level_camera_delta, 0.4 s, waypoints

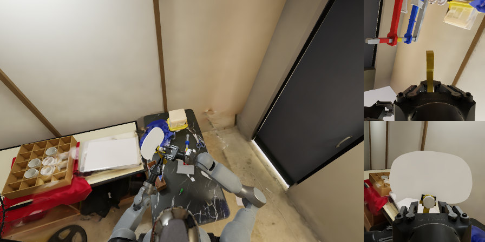R -122 909 556, -86 26 43, 40 -16 90, 44. L -129 1024 562, 37 -25 90, -85 30 43, 14. Camera 1398, 1 75 66, 100 -1 0

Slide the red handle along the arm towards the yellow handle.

R540491485500500499499 L500501500500500500486
